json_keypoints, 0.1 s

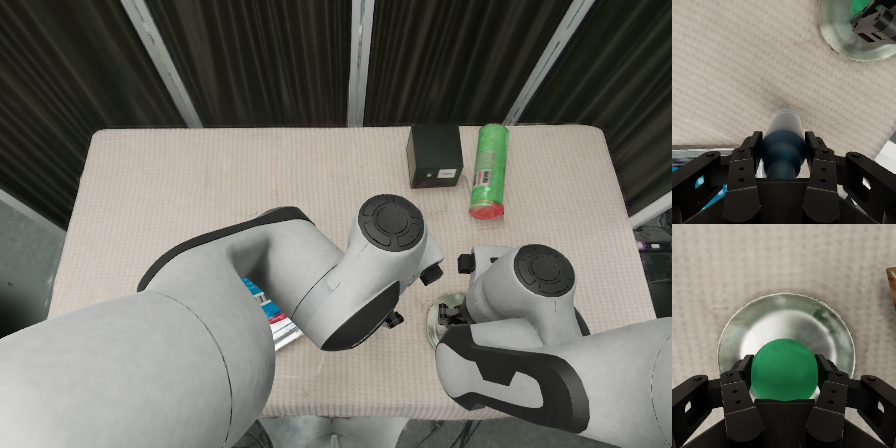R 370 -216 43, -1 1 -100, 2 -100 -1, 53. L 383 -34 126, -1 0 -100, -85 -53 1, 38. Camera 205 12 871, 39 3 -92, 6 -100 0
{"right": {"points": [370.6, -217.1, 163.4, 369.2, -179.3, 43.7, 370.7, -252.3, 43.0]}, "left": {"points": [384.4, -33.7, 246.4, 358.9, -49.5, 126.7, 407.6, -18.9, 126.1]}}

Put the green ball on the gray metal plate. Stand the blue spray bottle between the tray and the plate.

{"right": {"points": [365.6, -217.8, 162.4, 365.3, -180.7, 42.6, 366.7, -253.7, 42.2]}, "left": {"points": [390.1, -41.1, 226.1, 368.7, -54.3, 106.2, 409.6, -28.4, 105.9]}}
